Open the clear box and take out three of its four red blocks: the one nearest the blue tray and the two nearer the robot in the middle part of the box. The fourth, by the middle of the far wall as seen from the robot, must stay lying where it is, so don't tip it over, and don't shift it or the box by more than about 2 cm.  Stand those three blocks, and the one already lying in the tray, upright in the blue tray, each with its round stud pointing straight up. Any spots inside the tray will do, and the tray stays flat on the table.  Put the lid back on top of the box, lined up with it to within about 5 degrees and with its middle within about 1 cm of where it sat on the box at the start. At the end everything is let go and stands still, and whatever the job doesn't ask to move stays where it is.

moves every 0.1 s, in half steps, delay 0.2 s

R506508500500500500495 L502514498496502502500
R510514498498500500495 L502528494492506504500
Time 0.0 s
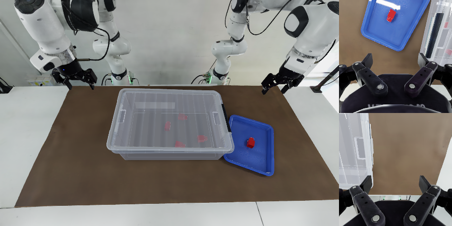C553 R410629379496599511400497492088e407579489 L622632382498600501400498491089e614578499

R520528499496502500491 L504550490484510507500
R530538497496502498495 L506568492478514509500
R540546498494504498491 L510578498474516511500
R546548500492506498495 L512582506471518513500
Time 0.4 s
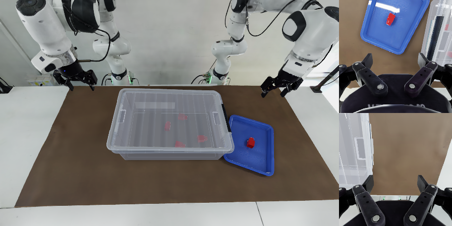C553 R412631378496599511400497492080e408579489 L622638378497600496400496494089e614578501

R550548502492506498491 L512582510469518513500
R552546506492506498495 L510582510468518511500
R552544510492506496491 L510582510466518511500
R552542512490506496495 L508582508466518509500
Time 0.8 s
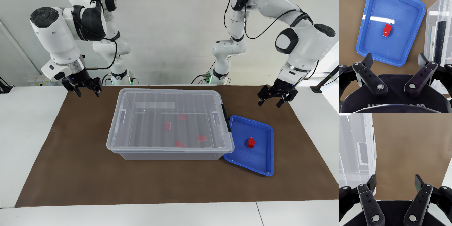C553 R417639376496600509400497493070e408579489 L624651375490598483401491504089e614577505

R552542512490508496491 L510580508466516509494
R552542514490508496495 L510580506468516507494
R552542514490508494491 L510578504466516507490
R550542514492506494495 L508576502466516505495
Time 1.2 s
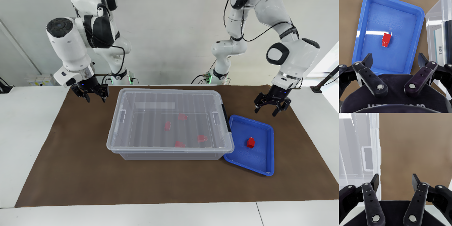C553 R423646376496600506400497494061e409579490 L626665373484593468402488515083e614576508

R548544514492506494492 L508578498466516503492
R548544514490508494500 L508580494466516503500
R546546514490508494500 L508584488468514501492
R543548516492508494500 L511588482468514499495
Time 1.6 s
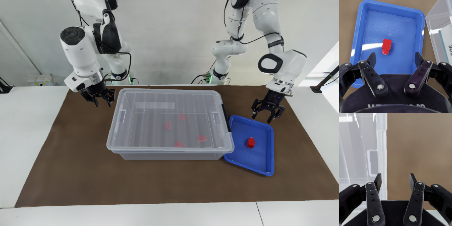C553 R429653375497600504400498495053e410579491 L627677373477586454404488525075e614577507

R531532517494506496500 L511564484480510497500
R525530515494506496500 L511558482482508495500
R524526513494504496500 L511548480482506497500
R522526513494504496500 L509542476478506497500
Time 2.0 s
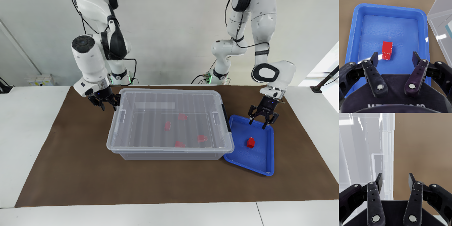C553 R433660375498600502400498496053e410579491 L627689372473579446406490533070e615578501

R520520513496504496500 L509530478484504497500
R518518513496504496500 L511526476486504497500
R516514511496504496500 L511520474488504498500
R514514509496504496500 L511518474488504498500
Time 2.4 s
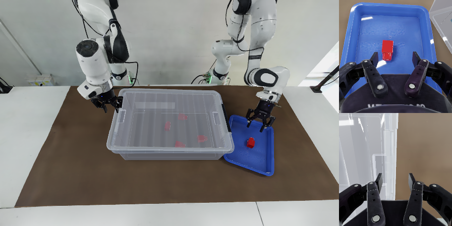C553 R434663376498600502400498496053e411579491 L627695371471575440407493536070e615579496

R514514509496506496500 L509518476488504498500
R516514509496506496500 L507516478488502500500
R516514509496504496500 L507516478488502500500
R516514507496504496500 L509516478490502500500
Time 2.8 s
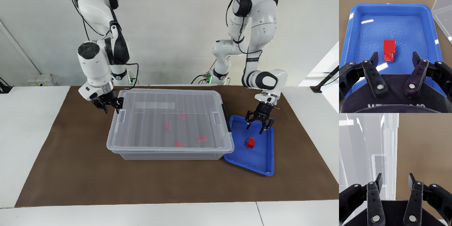C553 R434665376498600501400498497053e411579491 L628699370471572437408496538070e615580493

R516512507496504496500 L509512478490504500500
R514508507498504496500 L511506480492502502500
R514504507498504496500 L511502480494502502500
R514502505498504496500 L511498482
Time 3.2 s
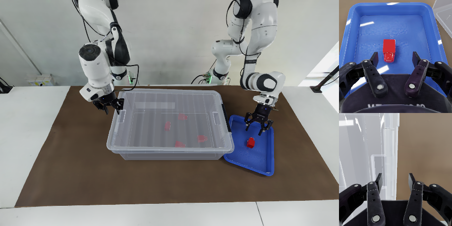C553 R435667376498600501400498496053e411579491 L628701370470570436408497539070e615581491

R514502505496504496500 L511494482
R514502505496504496500 L509494484
R512502506 L509496486
R508500508 L508498488
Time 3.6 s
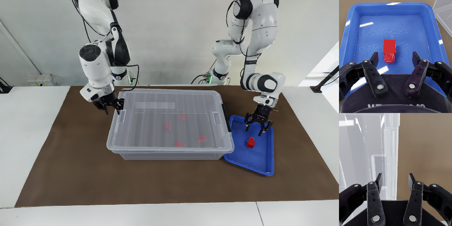C553 R435668376499600501400499497053e411579491 L628701369469570435408497540070e615582490

R504496508 L506500490
R500494506 L504500494
R496494504
R496496502
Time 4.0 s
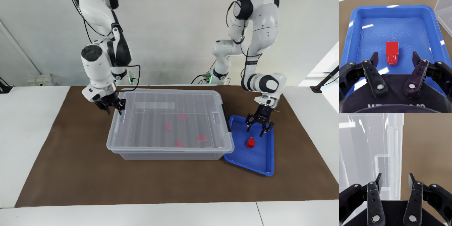C553 R437668377500600500400500498053e411578492 L629701368469569434408497540070e616582489

hold
hold
hold
hold
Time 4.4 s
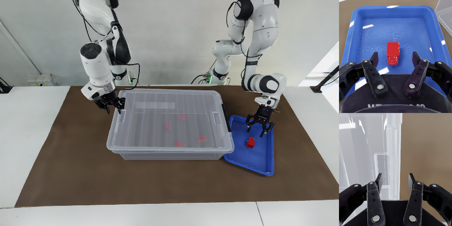C553 R436667377500600500400500499053e411578493 L629701367469569434408497540070e616582489

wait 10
R500508496 L496508496498500500500
R500516496 L494518492496500500500
R500522498 L493534482494502500500
R500524498 L493546478494504500500
R500520500 L493552474494504498500
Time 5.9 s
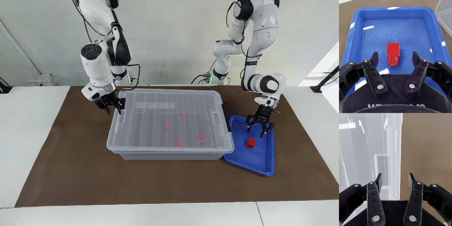C553 R436669377500600500400500499053e411578492 L629701367469567432408498540070e616582488

R500516502 L497548468
R500512502 L499542468
R500510504 L499534468
R500508504 L497528470
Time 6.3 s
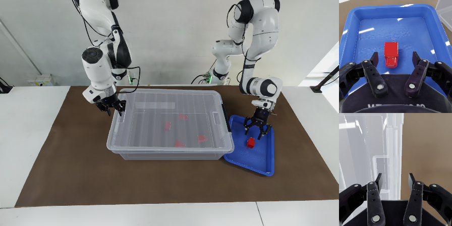C553 R437671376500600500400500498053e411579491 L627707365468565431409499541070e616584484

R500508502 L495526474498500500500
R500508502 L493526474
R498508502 L493526476
R498506502 L495524480
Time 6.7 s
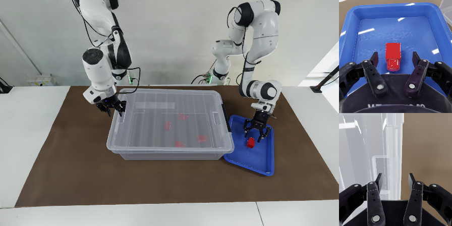C553 R437672376500600500400500498053e411579491 L627709362468564430409500541070e616586481

R498504502 L495520484
L497516486
L496514488
L496512490
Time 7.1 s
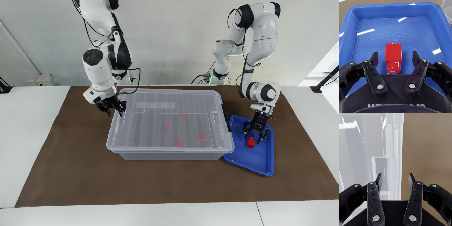C553 R437673376500600500400500499053e411579491 L627711361468564430409500541070e616587479

L496512490
R500502502500500500460 L496512492502502498460
R500500502500500500460 L498510492502502498460
R500500502500500500460 L500506496500500498460
R500498500500500500463 L502502498500500498460
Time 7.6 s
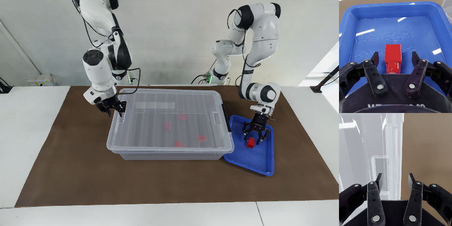C553 R437673377500600500400500499037e411579491 L626712360468564430409500542052e616588478

R500500502502500500478 L502500502500500498464
R500500502502500502479 L502500504500500500469
R500500502502500502479 L502500504500500500469
R500500502502500502479 L502500504500500500469
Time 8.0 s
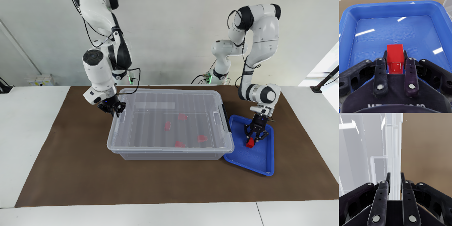C553 R437673376500600500400500499021e411579491 L626712359468564430409500542032e616588477

L502498504
L502498504
L502498504
hold
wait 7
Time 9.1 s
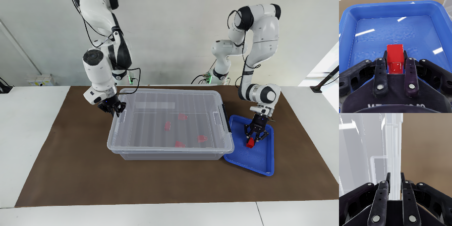C553 R437673377500600500400500499021e411579491 L626712359468564430409500542032e616588477

hold
hold
hold
hold
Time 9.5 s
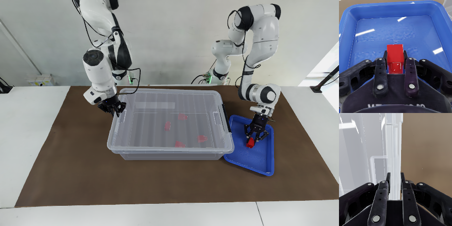C553 R437673377500600501400500499021e411579491 L627712359468564430409500542032e616588477

hold
hold
hold
hold
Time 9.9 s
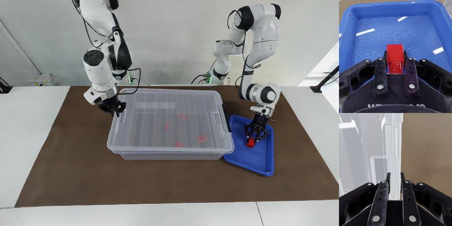C553 R437673377500600501400500499021e411579490 L627712360468564430409500542032e616588477

hold
hold
L496500498
L496500498
L496500498
L496500498
L496500498
L496500498
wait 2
R496486500 L496482498504498502490
R496472500 L494466496508498504490
R484460499 L494460500518494511490
R474448499 L494458504527488515490
R452450500 L494468506533482517490
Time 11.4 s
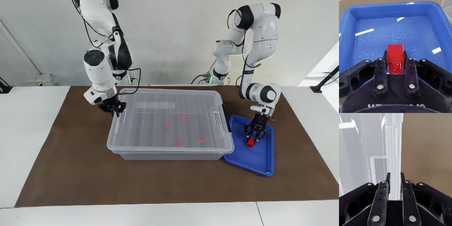C553 R437672377499600501400499498021e411579491 L626710360466565432410498543032e616587479

R432454499 L494478508537480519490
R412462501 L492488510539478519490
R398466498496500494490 L494494510541478520490
R394470500496500494490 L492494510541478520490
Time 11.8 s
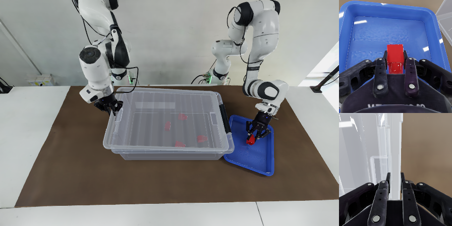C553 R430669376497600502400497499021e410579491 L624705362464573442408482535032e616585482

R394472502496498494490 L492492506541478520490
R398472504494498494490 L496490504541476518490
R402472504494498494490 L496490500541476516490
R402474504494500494490 L496490498541476516490
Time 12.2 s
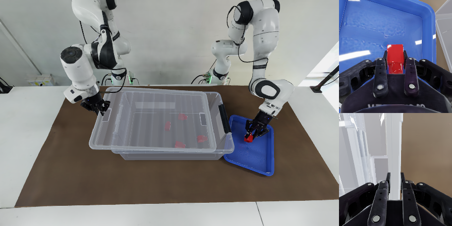C553 R414669376497600503400497499021e408578492 L622705365461580455408467521032e616585483

R402474504494500494490 L496492498542476514490
R402474502494500494490 L498494496542474514490
R402474502494498494490 L500498496544474512490
R402474500494498494490 L500502494544474510490
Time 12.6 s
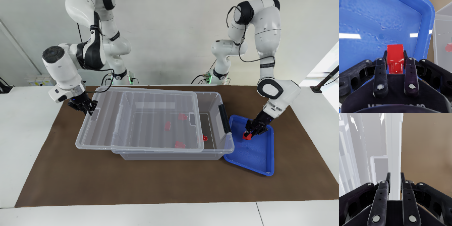C553 R400669376497600503400497499021e405578492 L620703367458585468410457505032e616585483

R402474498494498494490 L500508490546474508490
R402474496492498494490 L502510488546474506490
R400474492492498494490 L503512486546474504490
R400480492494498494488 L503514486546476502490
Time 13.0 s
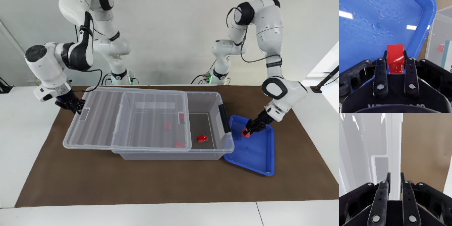C553 R385668377498600503400498499011e403578492 L618701370454587482414451485032e616586481

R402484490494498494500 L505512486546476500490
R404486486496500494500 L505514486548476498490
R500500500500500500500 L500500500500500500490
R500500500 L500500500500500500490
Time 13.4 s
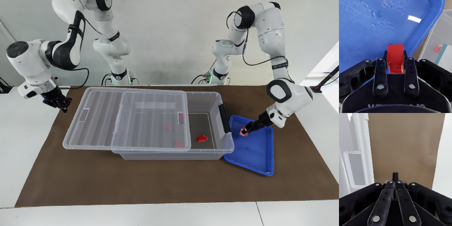C553 R370667378497600502400497499000e402578492 L616700372452587496418453466032e616588478

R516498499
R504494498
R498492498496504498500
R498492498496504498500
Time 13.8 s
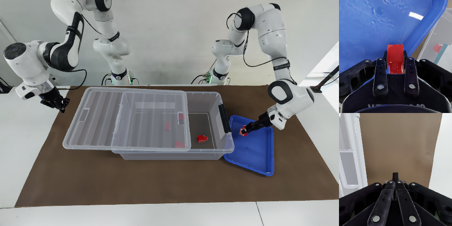C553 R371668378496600503400496497000e401579491 L615700372452587497418453468031e616589477

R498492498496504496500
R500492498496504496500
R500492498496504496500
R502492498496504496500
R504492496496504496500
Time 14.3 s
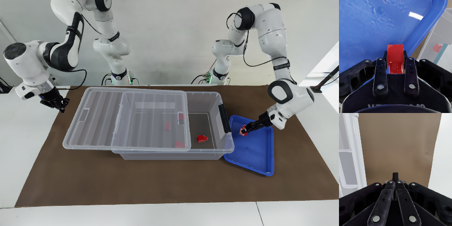C553 R370668378496600503400496497000e401579491 L616700372451587497418453468031e616588477

R506492496
R508494496
R506496496
R504498498
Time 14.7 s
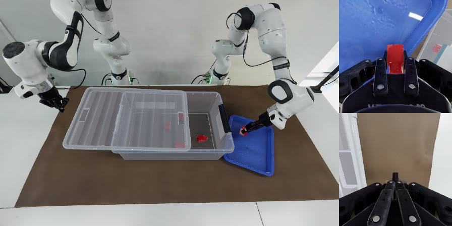C553 R370667378497600502400497499000e401579492 L615700372451587497418453466031e616588477

hold
hold
hold
R508492498500500500535
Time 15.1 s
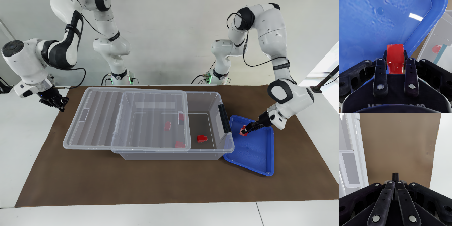C553 R370666378498600502400498499000e401578492 L616700372452587496418453466031e616588477

R518482497498500498535
R534476495498500498540
R546472496498502498536
R558478498498502498524
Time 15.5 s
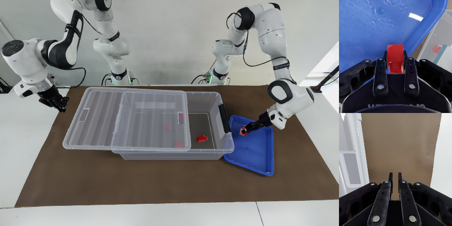C553 R372665377499600501400499499024e401578492 L616700372452587496418453466031e616588477

R564484498500502498512
R566498500500502496500
R564510502
R546514506
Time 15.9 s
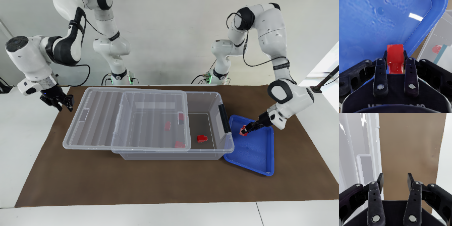C553 R380662375500600498400500500048e402578494 L616700372452587496418453466031e616588477

R532524507
R522528507
R518532505
R516530503
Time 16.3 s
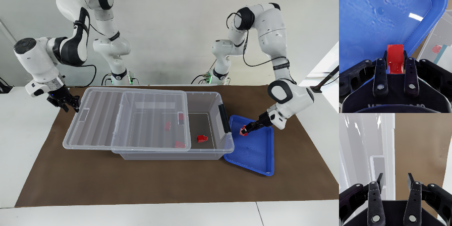C553 R386664375501600499400501501048e403578494 L616700372452587496418453466031e616588477

R512526502
R510522500
R508520500
R506520498
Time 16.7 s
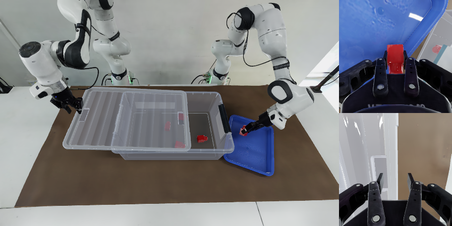C553 R387668376501600499400501501048e403578494 L616700372452587496418453466031e616588477

R506520498
R506520498
R506520498
R506520498
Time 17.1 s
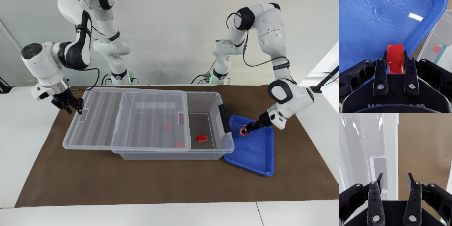C553 R387669376501600499400501501048e403578494 L616700372452587496418453466031e616588477

R506518496
R506514496
R506512496
R506510496
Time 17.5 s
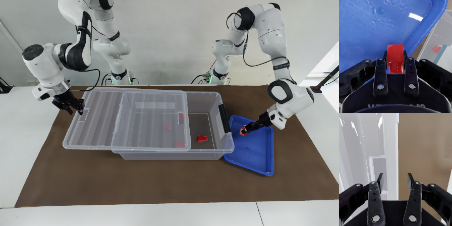C553 R387670376501600499400501501048e403578494 L616700372452587496418453466031e616588477

R506510496500500500460
R504510496500500500460
R502508496500500500460
R500506496500500500467
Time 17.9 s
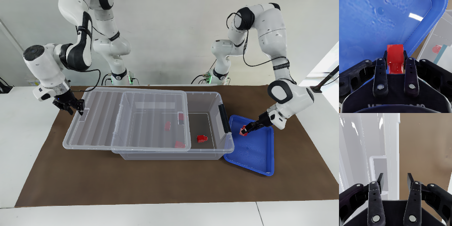C553 R388671376501600499400501501033e403578494 L616700372452587496418453466031e616588477

R498502498500500500479
R498502498500500500479
R498502498500500500479
hold
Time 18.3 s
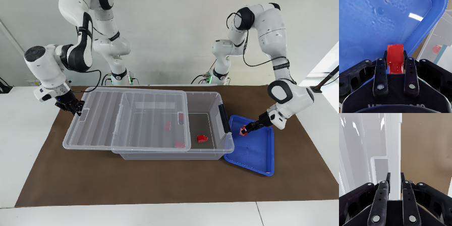C553 R388672376501600499400501501021e403578493 L616700372452587496418453466031e616588477

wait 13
R498486500 L500500498506496500490
R496474500500498502490 L498500494514494501490
R488462500500498506490 L496500496526488501490
R478450501500498508490 L496500498536484501490
R460450502502498508490 L500504496544482500490
R442452508502498508490 L508510496548482496490
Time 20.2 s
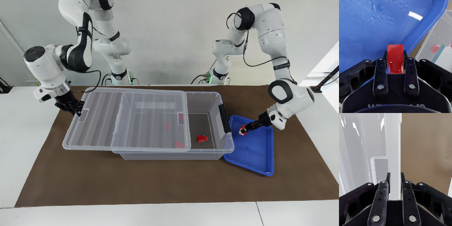C553 R388670375501600498400501501021e403578493 L613699373450586500421454459031e616589476

R424458509502498508490 L512514494550480494490
R410464511502498506490 L514514495550480492490
R403468512504498506490 L514514495552480490490
R401470512504498506490 L514512497552482490490
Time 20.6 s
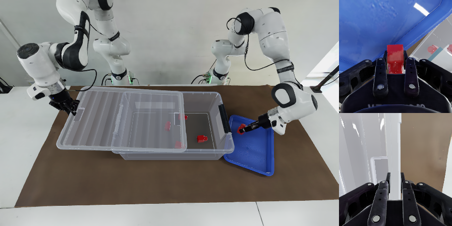C553 R380668374499600497400499501021e402578492 L611699374448584513427464442031e616593470

R406472510504498506490 L516514497552482488490
R408474511504496504490 L518518497552482488490
R410474511504496504490 L520536495548484488490
R410474511504496504490 L520552495544486488490
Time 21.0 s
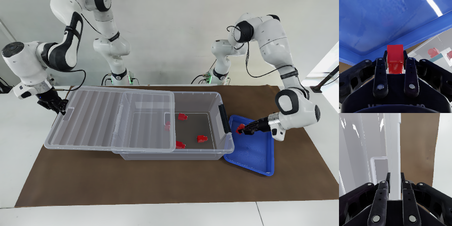C553 R367668374498600497400498502021e400579490 L610699375447580528433481428031e616600463

R412472511504496502490 L522568493533492487490
R414472511504496502490 L522576493522496491490
R414474511 L520556495514498493490
R414476509 L518532497510500494490
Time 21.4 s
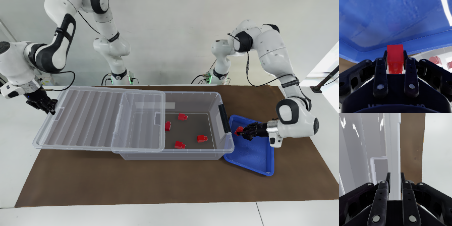C553 R354667375497600497400497502021e398580488 L610707374448577537438495422031e616608456

R414480509 L518512495508500494490
R414480509 L516500495506500494490
R414482509 L516498497506500494490
R414480509 L516500499506500496490
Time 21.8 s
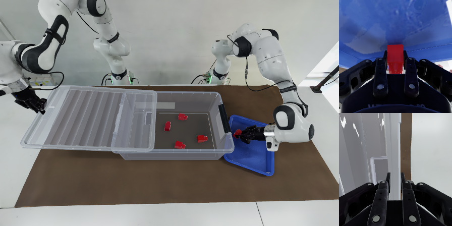C553 R342667375497600497400497502021e395581484 L610711374448577538437497422031e617611453

R418480507 L516504501506500496490
R426478507 L512506500
R438478506 L506508500
R450476506 L500506498
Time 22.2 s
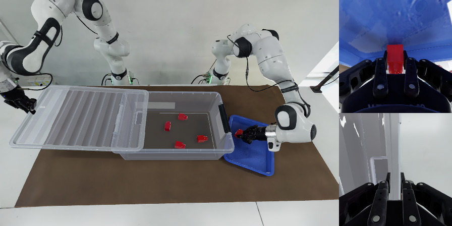C553 R330668375497600497400497502021e392584480 L613710374450577540438500422031e617612453

R460476506 L496502500
R466474509 L496498500
R472474509 L498494502
R478474509 L500494502
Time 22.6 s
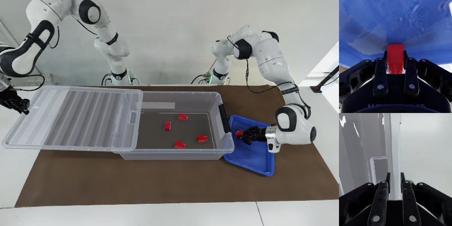C553 R323668374497600497400497502021e390586477 L612711374450577541437501422031e617613452

R480474509 L500496502
R480474511 L500496502
R478474511 L500496502
R480472511 L498496502
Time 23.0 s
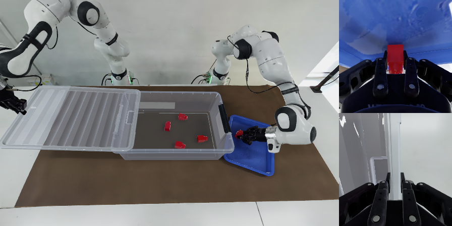C553 R320668374497600497400497501021e389586476 L613711374450577540437501422031e617614452

R486472511 L498496502
R492472510 L498496502
R496474510 L498496502
R496474510 L498498504
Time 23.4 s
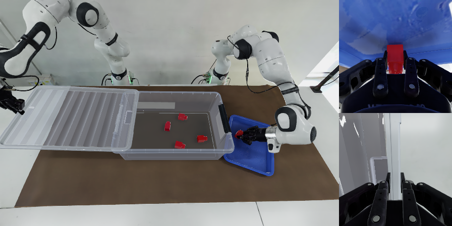C553 R318668374497600498400497501021e388587475 L613711374450577540437500422031e617613452

R496474512 L500498504
R498476510
R502482508 L500502504
R506490504 L500502504
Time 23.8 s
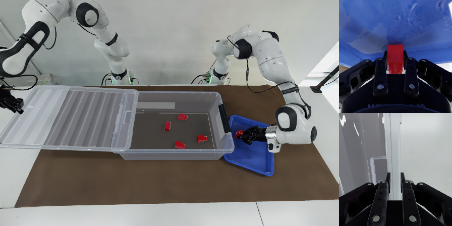C553 R317666375497600498400497501021e388587475 L612711373450577540437500422031e617613452

R508496502 L500502504
R508500502 L500502504
R508500502
R508502502
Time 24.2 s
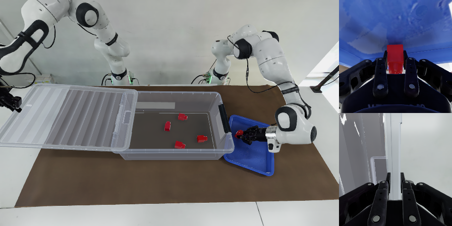C553 R317665375496600498400496501021e388587475 L612711374450577540437500422031e617613452

R508502504
R506502504
R504500504
R502500504
